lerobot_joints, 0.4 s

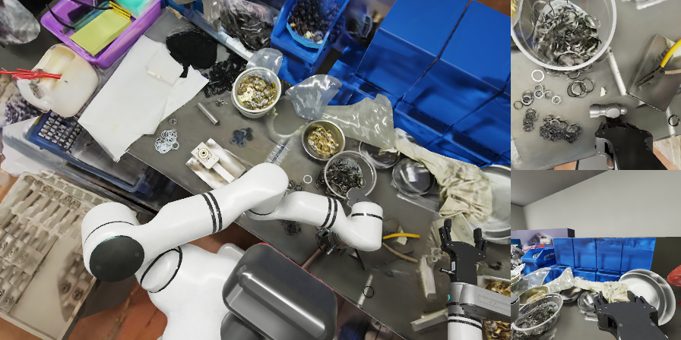R joints -11 121 -56 -105 -102 -59 117, 420 -332 194, 93 24 -26, 26 -97 3, 64. L joints -99 -129 124 35 108 81 -237, 240 -109 19, -9 -4 -99, -20 -98 6, 21. Camera 102 46 933, 22 15 -96, 55 -83 0
{"right_j1.pos": -10.5, "right_j2.pos": 120.6, "right_j3.pos": -56.2, "right_j4.pos": -104.6, "right_j5.pos": -102.1, "right_j6.pos": -59.0, "right_j7.pos": 117.1, "right_grip.pos": 100, "left_j1.pos": -98.7, "left_j2.pos": -129.4, "left_j3.pos": 123.8, "left_j4.pos": 34.5, "left_j5.pos": 108.3, "left_j6.pos": 80.6, "left_j7.pos": -236.6, "left_grip.pos": 32}

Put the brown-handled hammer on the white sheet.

{"right_j1.pos": -10.5, "right_j2.pos": 120.6, "right_j3.pos": -56.2, "right_j4.pos": -104.6, "right_j5.pos": -102.1, "right_j6.pos": -59.0, "right_j7.pos": 117.1, "right_grip.pos": 100, "left_j1.pos": -99.3, "left_j2.pos": -124.7, "left_j3.pos": 122.2, "left_j4.pos": 42.3, "left_j5.pos": 107.1, "left_j6.pos": 86.2, "left_j7.pos": -240.7, "left_grip.pos": 7}
